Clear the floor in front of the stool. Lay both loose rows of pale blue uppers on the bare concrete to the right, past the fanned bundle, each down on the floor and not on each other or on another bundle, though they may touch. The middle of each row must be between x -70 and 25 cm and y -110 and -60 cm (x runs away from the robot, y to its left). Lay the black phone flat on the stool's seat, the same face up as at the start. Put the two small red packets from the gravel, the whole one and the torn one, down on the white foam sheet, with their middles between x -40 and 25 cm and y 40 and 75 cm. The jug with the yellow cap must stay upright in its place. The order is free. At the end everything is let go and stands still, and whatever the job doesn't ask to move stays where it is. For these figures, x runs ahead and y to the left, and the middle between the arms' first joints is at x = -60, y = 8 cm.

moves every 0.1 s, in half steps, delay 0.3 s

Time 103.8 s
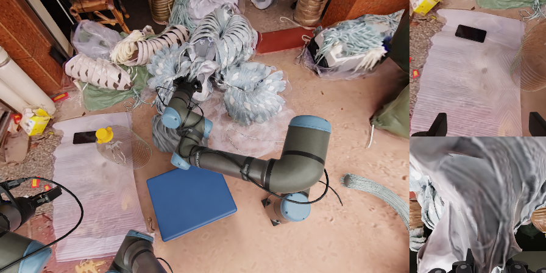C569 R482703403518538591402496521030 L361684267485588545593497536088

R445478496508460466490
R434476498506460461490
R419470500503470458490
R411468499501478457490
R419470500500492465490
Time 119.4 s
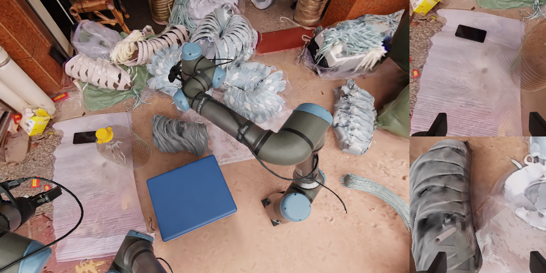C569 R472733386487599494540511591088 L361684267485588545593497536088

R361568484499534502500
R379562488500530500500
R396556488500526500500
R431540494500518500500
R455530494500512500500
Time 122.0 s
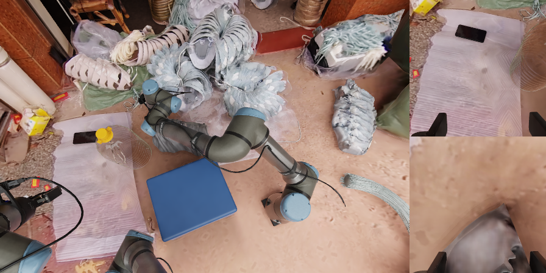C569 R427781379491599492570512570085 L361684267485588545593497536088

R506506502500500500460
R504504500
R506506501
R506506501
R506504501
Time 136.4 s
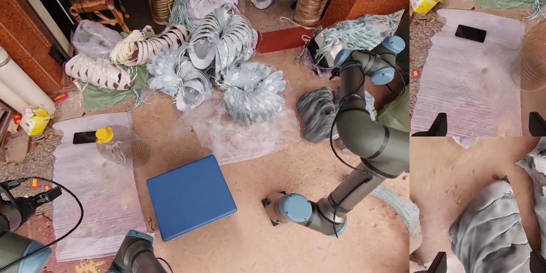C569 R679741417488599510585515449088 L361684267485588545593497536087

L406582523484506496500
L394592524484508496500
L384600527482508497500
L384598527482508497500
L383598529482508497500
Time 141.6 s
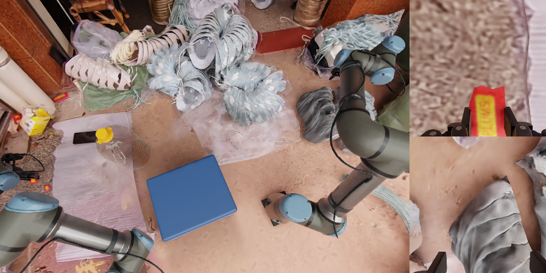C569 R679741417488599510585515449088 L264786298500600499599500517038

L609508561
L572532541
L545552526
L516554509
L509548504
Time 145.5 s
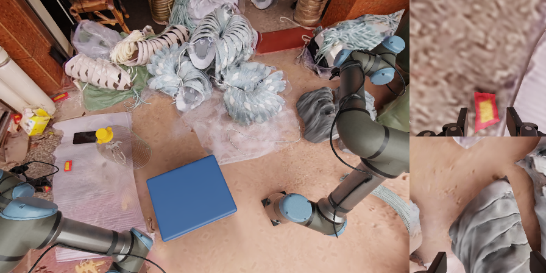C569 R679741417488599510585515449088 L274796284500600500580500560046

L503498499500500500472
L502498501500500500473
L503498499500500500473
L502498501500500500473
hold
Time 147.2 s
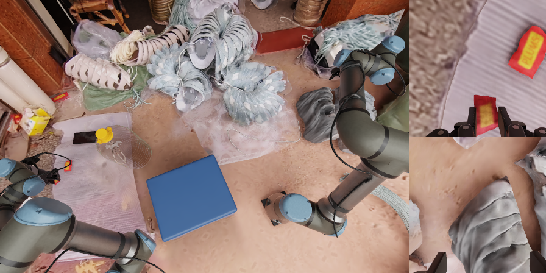C569 R679741417488599510585515449088 L295786293500600500580500560027

L510548502
L502526501500500500519
L502512501500500500519
L502504501500500500519
L502502501499500497512
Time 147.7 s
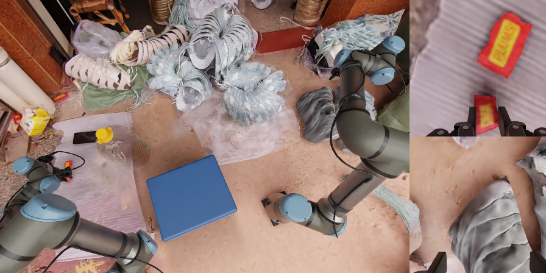C569 R679741417488599510585515449088 L303795297500600500580500560027

hold
hold
hold
hold
hold
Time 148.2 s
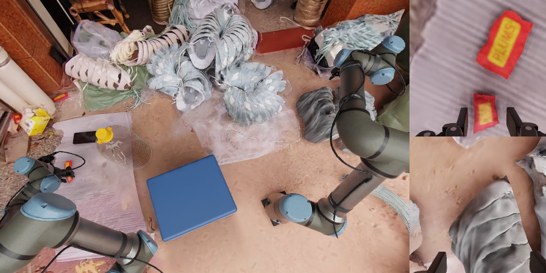C569 R679741417488599510585515449088 L303796297501600500580500560046

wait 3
L499486502
L501472503
L503438514499496502500
L506412527501494503500
L512420557499480502540
L520446576499468502540
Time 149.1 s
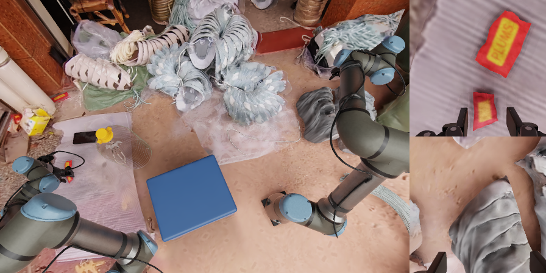C569 R679741417488599510585515449088 L304793297501600499580499560046

L530478613497448501540
L537494629497438501527
L541504650497428501514
L543506653497426503500
L542506651497426503500
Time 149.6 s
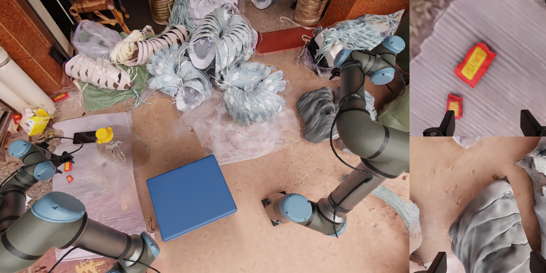C569 R679741417488599510585515449088 L308781314500600498564501577080

L542506646497430503500
L534504623497440501500
L531504607497450501500
L521502568497468501500
L515502547497478501500
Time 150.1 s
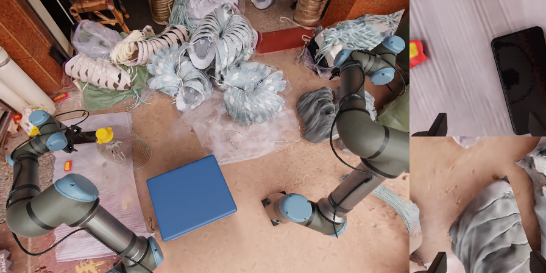C569 R679741417488599510585515449088 L317782347500600496512504599087

L506500518500492500500
L501500509
hold
L498496499
L498496499
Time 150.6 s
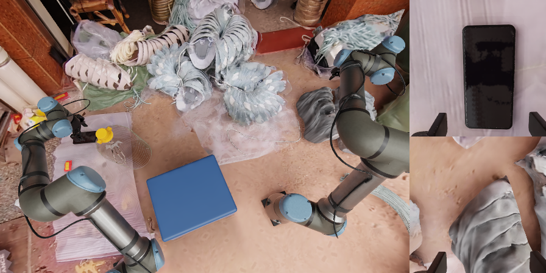C569 R679741417488599510585515449088 L321783360501600494491506599087

L498496499
hold
hold
hold
hold
L496510500
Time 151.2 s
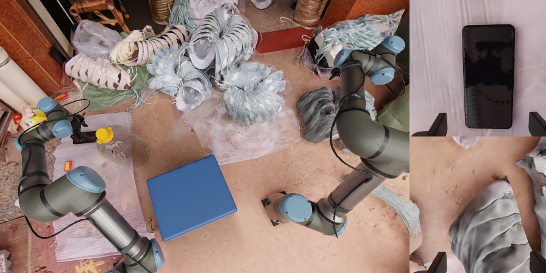C569 R679741417488599510585515449088 L321783360501600495491505599087

L491520501
L478550500
L470572498
L468578499
L474566500
L487548501
L494538499
L500522500498500499460
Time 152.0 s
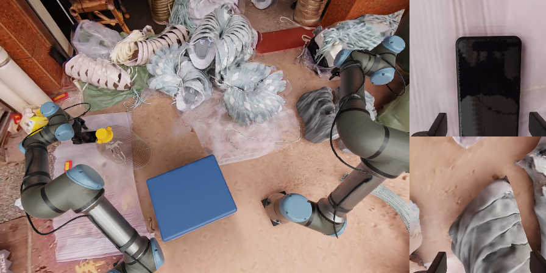C569 R679741417488599510585515449088 L316794360501600495491505599087

L501516498498500499460
L501506498498500499460
L502504501500500500460
L502504501500500500460
L502504501500500500460
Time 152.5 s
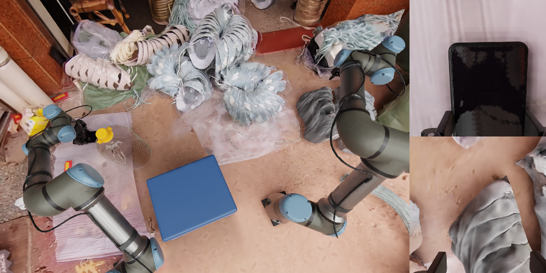C569 R679741417488599510585515449088 L315799360501600495491505599076

L502504501
L502504501
L503504499
L503504499
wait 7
L503488497
L503474497
L508438482
L512406472
L528390434502502501490
L538398405502504501490
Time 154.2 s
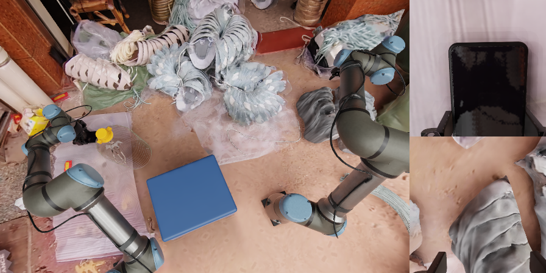C569 R679741417488599510585515449088 L315798359501600494491506599076

L550412378504508502490
L551420374504508500490
L556426369504508500490
L555426371504506500490
L556428369504508502490
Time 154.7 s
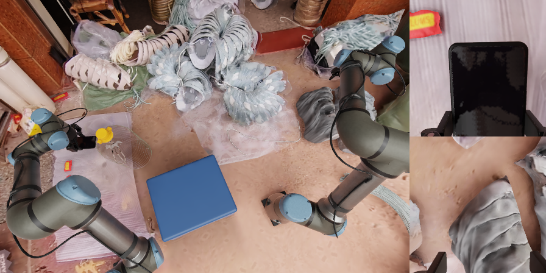C569 R679741417488599510585515449088 L323777341501600495494505600076

L554428369502508501490
L559426371502510501490
L563426372502510501490
L573426379504512502490
L578424383504514502490
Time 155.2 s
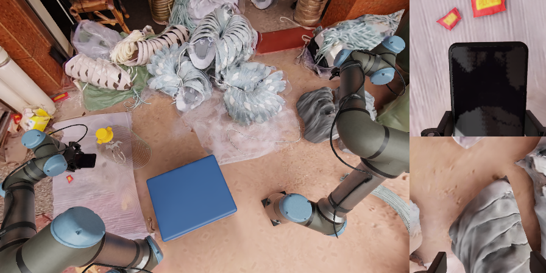C569 R679741417488599510585515449088 L336761311501600497500503600076

L589422392503518499490
L594422397503520499490
L605422408502524501490
L610424414502526501490
L621424430502530501490
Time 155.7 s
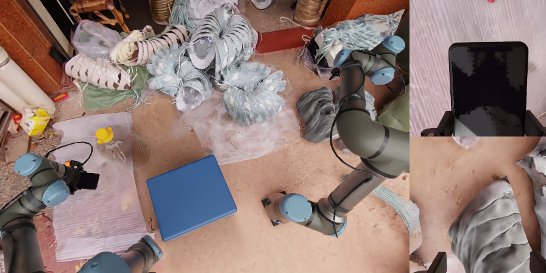C569 R679741417488599510585515449088 L354745284501600499512501599076

L626424439500532500490
L634426451502534501490
L636428456500536500490
L641434464502534501490
L643438470499532502490
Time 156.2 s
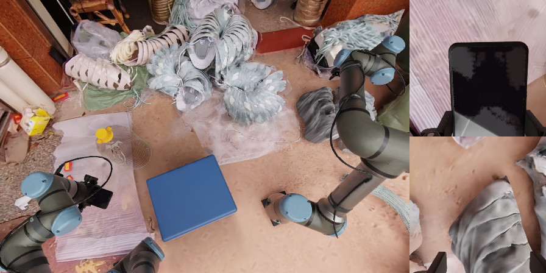C569 R679741417488599510585515449088 L381728267501600499533500594076

L650450479499530502490
L651458486499528502490
L656472497499526502490
L657480504499524502490
L658494517499520502490
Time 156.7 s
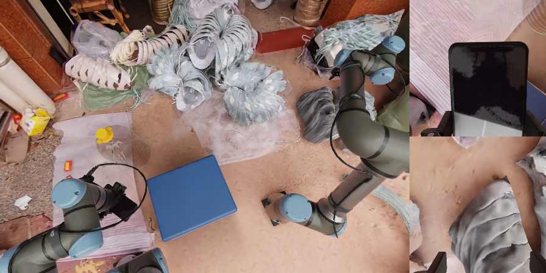C569 R679741417488599510585515449088 L414715260500600499556501583076

L657500524499518502490
L656508527498516504490
L656508527497516503490
L631522525499512502490
L606532521499510502490
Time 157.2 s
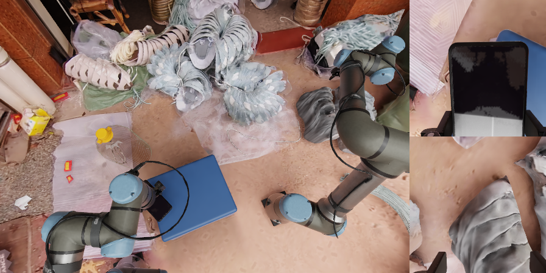C569 R679741417488599510585515449088 L449713262498600497569503572076

L562554513500506500490
L534568508
L507562503
L504546500
L502520501500500500514
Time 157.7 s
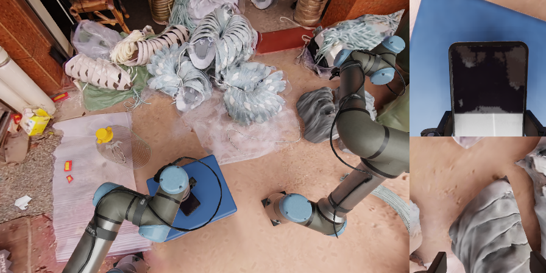C569 R679741417488599510585515449088 L474720267496600496575505566076

L503508499500500500512
L500498500500500500512
L500498500500500500507
hold
hold
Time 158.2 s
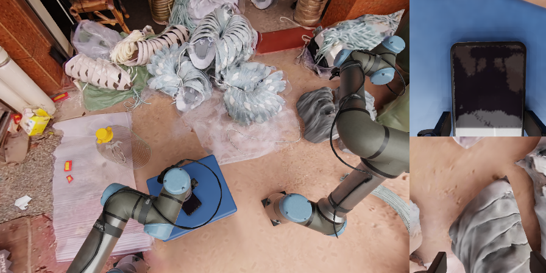C569 R679741417488599510585515449088 L474728267496600496575505566084

hold
L500484500
L500468500
L491428496
L483400495
L462384486
L451390481
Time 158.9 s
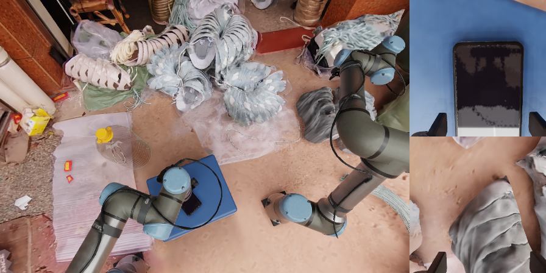C569 R679741417488599510585515449088 L474724267496600496575506566088

L455420483
L470446489
L487478495
L494490498
hold
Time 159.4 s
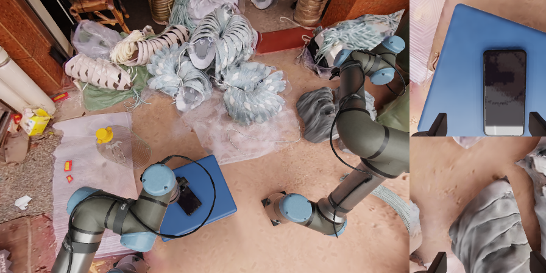C569 R679741417488599510585515449088 L466703264496600496575505566088

hold
hold
hold
hold
hold
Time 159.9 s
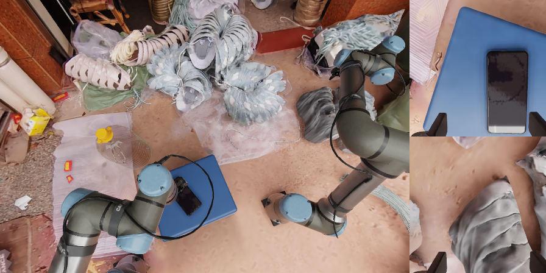C569 R679741417488599510585515449088 L465701263496600496575505566088

hold
hold
hold
hold
hold
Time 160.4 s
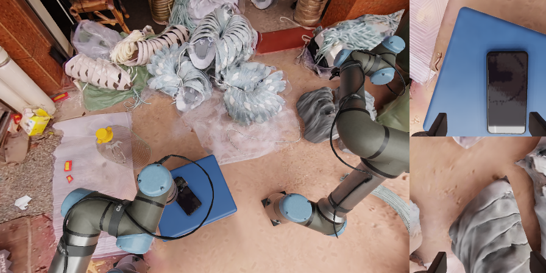C569 R679741417488599510585515449088 L465701263496600496575505566088

hold
hold
hold
hold
hold
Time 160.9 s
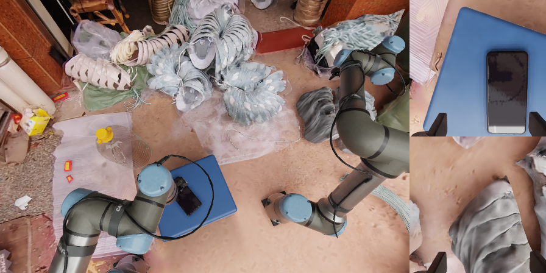C569 R679741417488599510585515449088 L465701263496600496575505566088

done
